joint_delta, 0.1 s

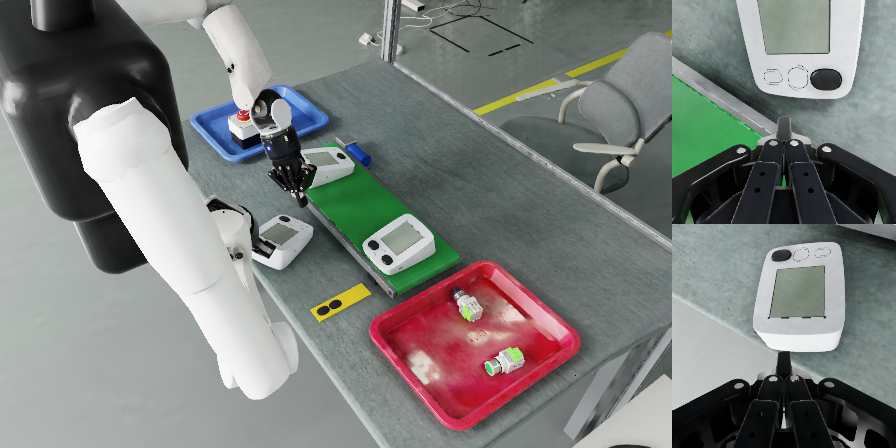R joints -11 -24 76 -123 60 49 54, 194 -24 74, 33 42 -85, 50 -83 -22, 0. L joints -75 17 -122 -89 -91 -23 -7, 351 58 57, 9 -41 -91, -41 81 -41, 0. Camera -60 -775 870, 37 62 -69, 86 -52 0

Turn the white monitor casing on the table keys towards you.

R499503479516459481502501 L509494497514494505505500
